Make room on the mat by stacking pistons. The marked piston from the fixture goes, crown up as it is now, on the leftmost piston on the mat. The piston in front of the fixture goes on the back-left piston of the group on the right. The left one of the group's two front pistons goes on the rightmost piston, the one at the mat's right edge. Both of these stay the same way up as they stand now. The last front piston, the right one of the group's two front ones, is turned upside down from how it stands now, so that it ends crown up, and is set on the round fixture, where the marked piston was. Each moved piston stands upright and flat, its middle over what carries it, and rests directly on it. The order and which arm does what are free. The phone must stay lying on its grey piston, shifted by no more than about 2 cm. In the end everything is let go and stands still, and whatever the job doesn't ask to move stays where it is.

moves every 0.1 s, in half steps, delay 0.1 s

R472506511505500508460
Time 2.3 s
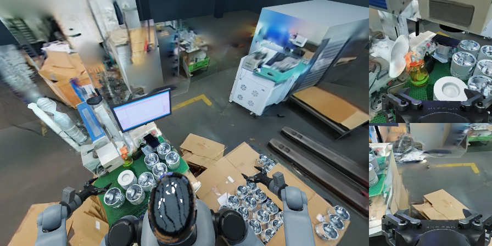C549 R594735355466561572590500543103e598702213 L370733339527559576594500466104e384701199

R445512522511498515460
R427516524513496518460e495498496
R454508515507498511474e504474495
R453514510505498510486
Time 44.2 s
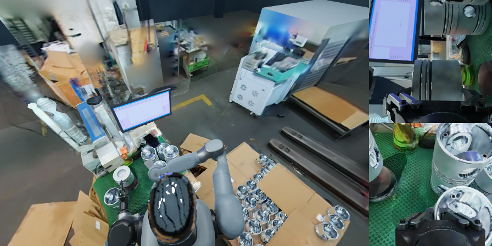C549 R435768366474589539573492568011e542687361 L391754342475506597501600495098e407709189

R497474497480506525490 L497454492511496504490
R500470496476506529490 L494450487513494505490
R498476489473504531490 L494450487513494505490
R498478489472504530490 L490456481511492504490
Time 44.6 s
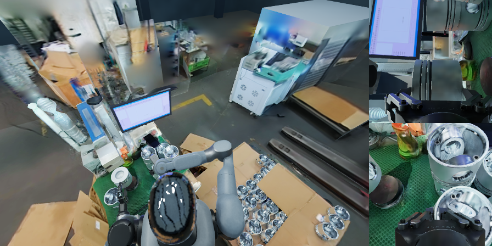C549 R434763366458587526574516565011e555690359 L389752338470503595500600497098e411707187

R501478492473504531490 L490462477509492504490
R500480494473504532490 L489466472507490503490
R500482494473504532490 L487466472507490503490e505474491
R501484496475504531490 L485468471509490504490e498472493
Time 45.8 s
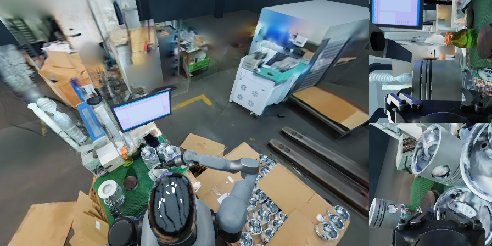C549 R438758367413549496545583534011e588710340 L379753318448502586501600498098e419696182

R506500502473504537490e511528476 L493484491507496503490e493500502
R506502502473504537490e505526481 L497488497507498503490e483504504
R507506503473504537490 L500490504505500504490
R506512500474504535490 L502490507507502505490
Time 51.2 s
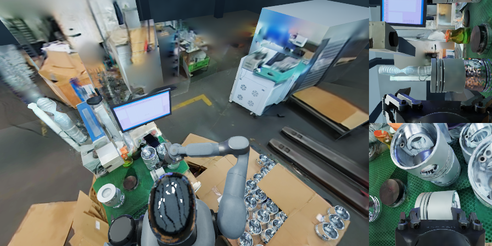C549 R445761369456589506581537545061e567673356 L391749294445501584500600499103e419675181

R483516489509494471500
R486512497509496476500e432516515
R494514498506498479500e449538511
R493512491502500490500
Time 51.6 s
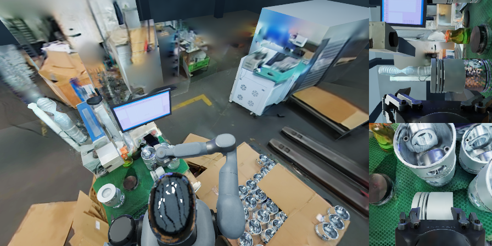C549 R443762369475596513585516551061e552672360 L391749294445501584500600499103e418675181

R495510492502500490500
R497512492504498484500e458518503
R490512492505496482500e449520504
R490514492502498484500
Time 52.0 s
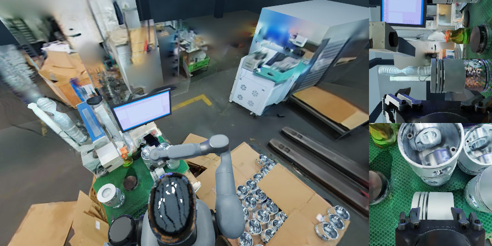C549 R442763369486597518585503552061e543675361 L391749294445501584500600499103e418675181

R497512492499498491500
R500508496
R503508497
R501508496
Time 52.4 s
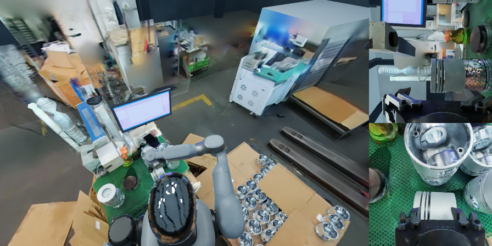C549 R441764368489598518585500553061e538676361 L391749294445501584500600499103e418675181

R502508494
R502508494
R502508494
R502508494
R502508494
R501506496
R501504496
hold
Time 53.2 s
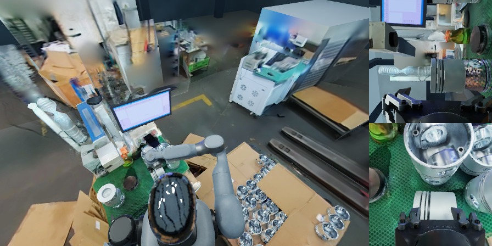C549 R441765368489598517585500553061e538676361 L391749294445501584500600499103e418675181

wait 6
R502506494500504500540
R504510491500506500540
R506514489501504498531
R505516491501502498513
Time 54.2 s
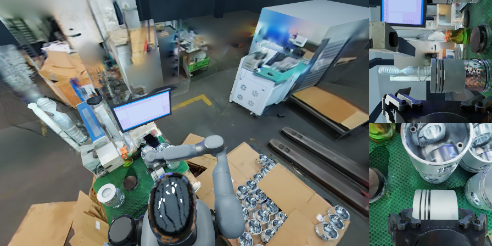C549 R441766367489598517586500551095e538677361 L391749294445501584500600499103e418675181

R502518494
R499516497e502526501
R498514499e502526501
R498510499
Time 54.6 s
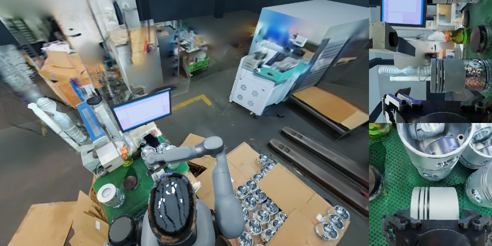C549 R442770366490598518587499550102e538680361 L391749294445501584500600499103e418675181

R499508502
R499508502
R499510502
R499508502
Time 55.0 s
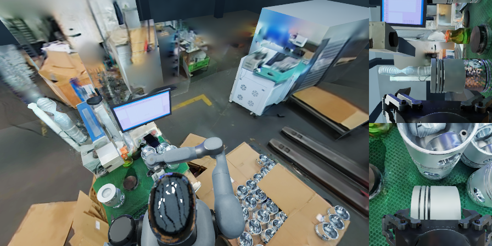C549 R442771366490598517586500550102e538682361 L391749294445501584500600499103e418675181

R499506502
hold
hold
R499498504
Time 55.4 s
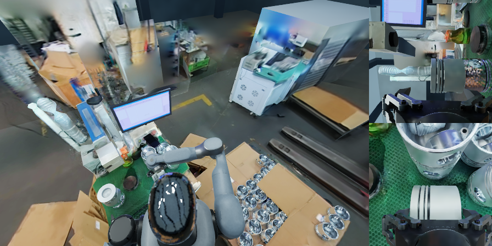C549 R442773366490598517587500550102e538683361 L391749294445501584500600499103e418675181

R499498504
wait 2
R497498501502502501460
R497500501502502501460
R500500500500500500460
R500500500500500500460
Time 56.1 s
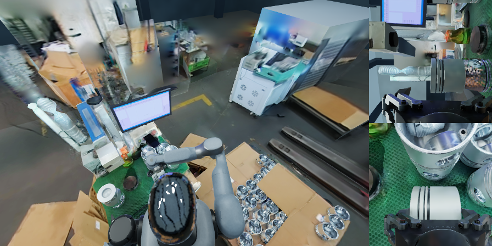C549 R442772366490598518587500549098e538683361 L391749294445501584500600499103e418675181

R500500500500500500460
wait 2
R500482500
R501466498
R500452500500498500490
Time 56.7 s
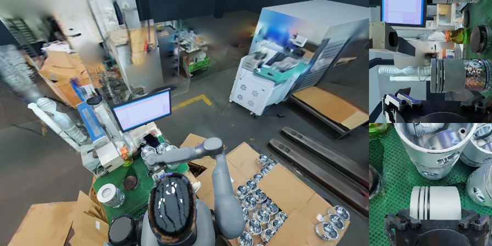C549 R443772365492598517587499549098e538681361 L391749294445501584500600499103e418675181

R492442505
R491458507
R492478505
R495488502
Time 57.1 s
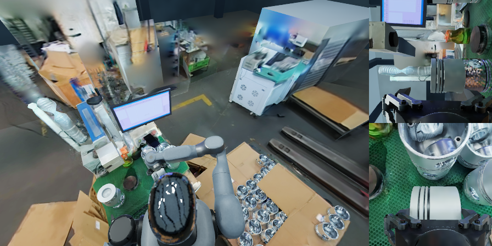C549 R443766365491598517587499550098e539679361 L391749294445501584500600499103e418675181

R495488502
R495488502
R495488502
R495488502
R494490504
R497492503
hold
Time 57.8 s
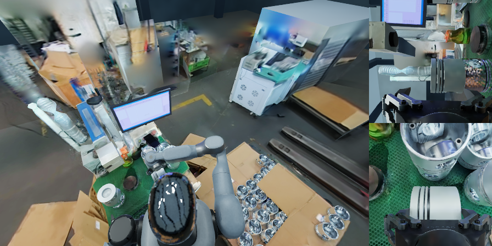C549 R442765365491598517587499550098e539679361 L391749294445501584500600499103e418675181

hold
R477490493493502512490
R454484485486504525490
R441482480483506532490
R443486481484506530490
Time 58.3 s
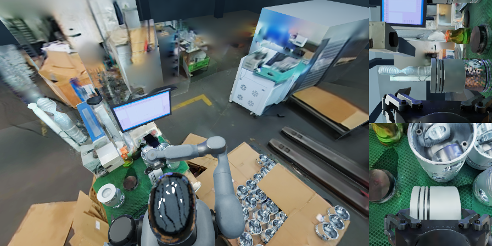C549 R435762363477597510587515547098e542683361 L391749294445501584500600499103e418675181

R447486482484506530490e526572495
R448486480485508533490e525586490
R450490479483508532490
R451492477483504532490
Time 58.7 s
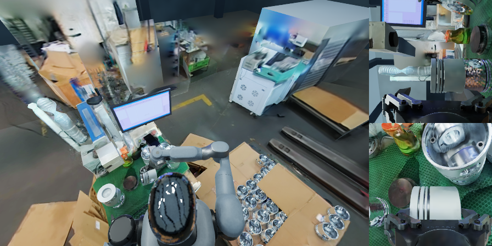C549 R427760361460592504584535541098e547694360 L391749294445501584500600499103e418675181

R450490479485504533490e523582479
R452488480485506533490e521590472
R453492478483506534490
R454490476485506535490
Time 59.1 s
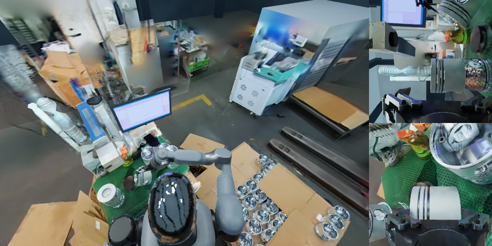C549 R417760358439579497575559532098e553710355 L391749294445501584500600499103e418675181

R458492482487506536490
R460492483487506536490e521570463
R460492481485506535490e517570460
R461490479484504537490
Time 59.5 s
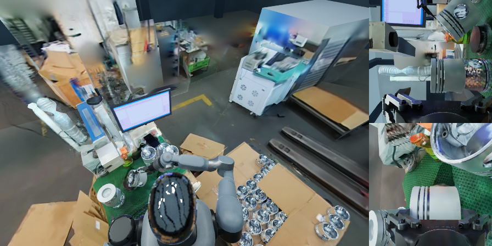C549 R411761357425566495563574524098e557721349 L391749294445501584500600499103e418675181

R463490484486506537490
R468494490488506536490
R468496490488506536490
R468494490488506536490
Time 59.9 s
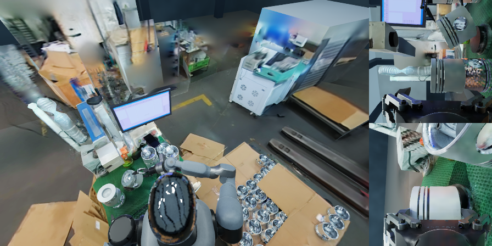C549 R404762356410543495542589514098e561733340 L391749294445501584500600499103e418675181

R469494491488506536490
R472496494488506538490
R479490492491504524490
R482490491494502521490
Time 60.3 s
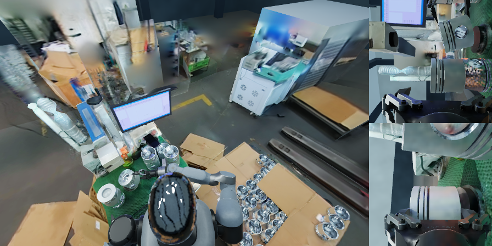C549 R401766356403526497525596506098e561741332 L391749294445501584500600499103e418675181

R478480491494502528490
R478484490492502527490
R485486490495500518490
R486482491495500518490
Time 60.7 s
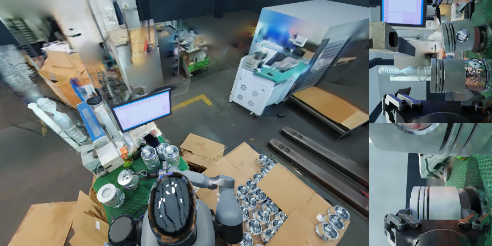C549 R399767357401515499515599504098e559745329 L391749294445501584500600499103e418675181

R483478489495502519490
R482480487494502521490
R483480489496500522490
R485480490497500520490
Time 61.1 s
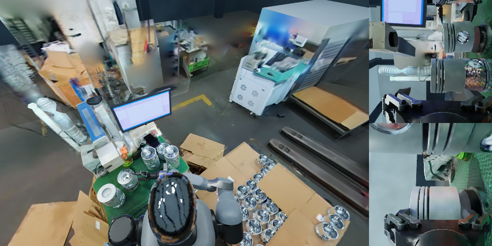C549 R397767358400504501504600502098e557748326 L391749294445501584500600499103e418675181

R488480487497500514490
R489476483496498509490
R490472486497498507490
R490470486499498508490
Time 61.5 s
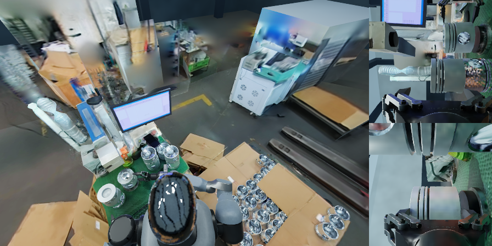C549 R397769358400502502502600501098e556749325 L391749294445501584500600499103e418675181

R490470486499498508490
R490470486499498508490
R489468485499496508490
R489468485499496508490
R490470486499498508490
R489482483498498510490
R486496480498496510490
R488504476497496507490
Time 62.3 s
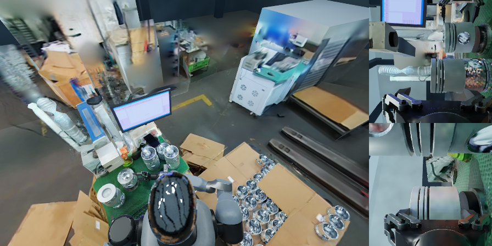C549 R397769358400501502501600501098e556750324 L391749294445501584500600499103e418675181

R489504479498498506490
R489492483497498507490
R489494483498498506490
R494498483
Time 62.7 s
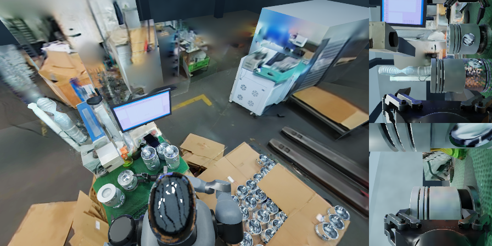C549 R396773357400500502500600501098e554750324 L391749294445501584500600499103e418675181

R494500483
R494504483
R496508483497498501490
R496510483
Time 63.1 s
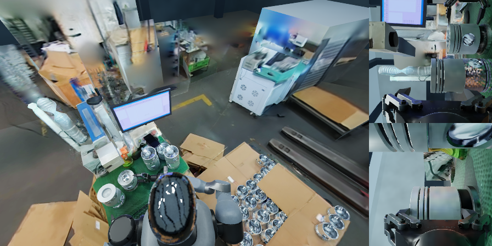C549 R396773357400499502499600501098e554751324 L391749294445501584500600499103e418675181

R496512481498498499490
R496512481e498496506
R496510483e498496506
R496510483
R496510483
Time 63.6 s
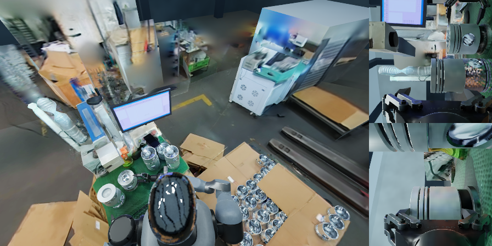C549 R396773357400499502499600501098e554750325 L391749294445501584500600499103e418675181

R496510483
R496510483
R496510483
R496510483
R497510484497498497514
R500512483497498497506
R500512483498498499505
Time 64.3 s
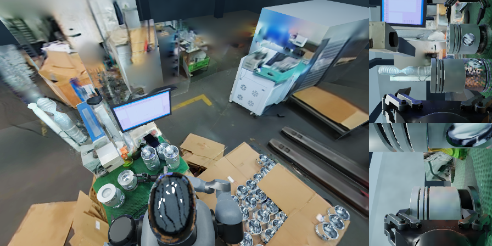C549 R396773357400499502499600500099e554750325 L391749294445501584500600499103e418675181

R501514485
R527512485
R551510485
R567498487
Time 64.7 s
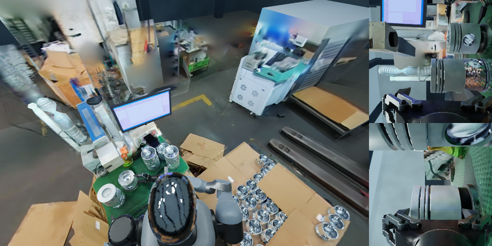C549 R401774356400500502500600500102e559749324 L391749294445501584500600499103e418675181

R563484487
R554482488
R543484488
R535486487
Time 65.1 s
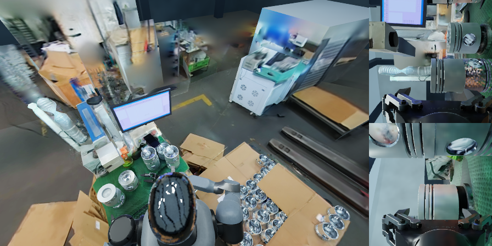C549 R412770356400499502499600500102e569747322 L391749294445501584500600499103e418675181

R528488487
R521490489
R517494489
R514496490
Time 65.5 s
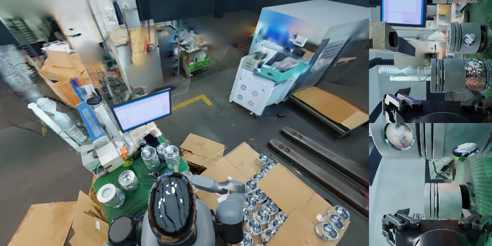C549 R417767355400499501499600500102e575745321 L391749294445501584500600499103e418675181

R514500492
R512500492
R509500493
R507500492
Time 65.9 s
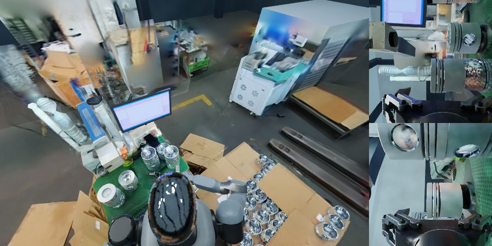C549 R420766355400499501499600500102e577744321 L391749294445501584500600499103e418675181

R509500493
R507500492
R505502493
R501504492
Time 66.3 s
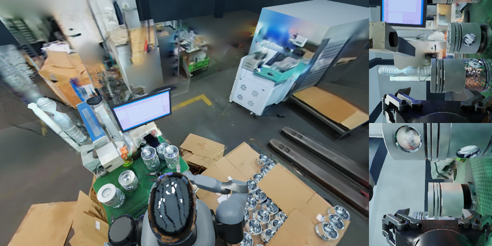C549 R421765355400499501499600500102e578743321 L391749294445501584500600499103e418675181

R500506494
R500506494
R500506494
R500506494
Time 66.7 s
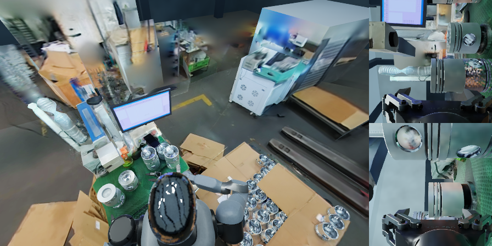C549 R421765355400499501499600500102e578743320 L391749294445501584500600499103e418675181

R500506494
R500504494
R500504496
R501504496
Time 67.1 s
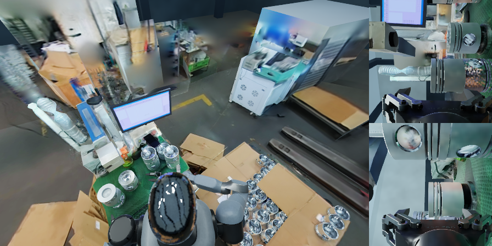C549 R421765355400499501499600500102e578743320 L391749294445501584500600499103e418675181

R501504496
R501504496
R500502496
R500502496
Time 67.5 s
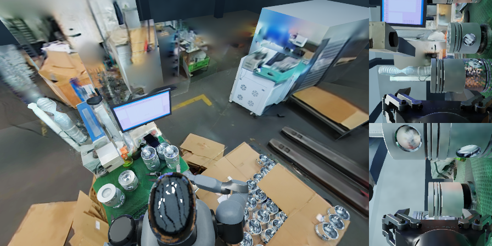C549 R421765355400499501499600500102e578743320 L391749294445501584500600499103e418675181

hold
hold
hold
hold
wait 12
done
